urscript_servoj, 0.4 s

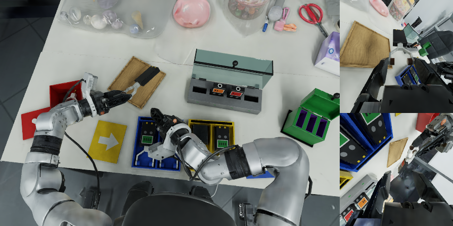R joints -90 -32 102 -32 -33 57 29, 296 76 117, 64 58 -50, 0 66 75, 45. L joints -30 59 -10 25 -72 42 -45, 350 193 90, 60 -73 -31, -42 -62 66, 54. Camera 94 17 692, 34 5 -94, 15 -99 0
servoj([-1.5785, -0.5599, 1.7763, -0.5614, -0.5763, 0.9919, 0.5095]) # right
rq_move(121) # right
servoj([-0.5177, 1.0226, -0.1689, 0.4442, -1.2556, 0.7260, -0.7831]) # left
rq_move(95) # left

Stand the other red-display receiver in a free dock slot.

servoj([-1.3653, -0.6140, 1.6918, -0.5459, -0.6800, 1.0804, 0.1962]) # right
rq_move(123) # right
servoj([-0.5548, 1.0153, -0.1504, 0.5230, -1.4217, 0.9376, -0.9138]) # left
rq_move(128) # left
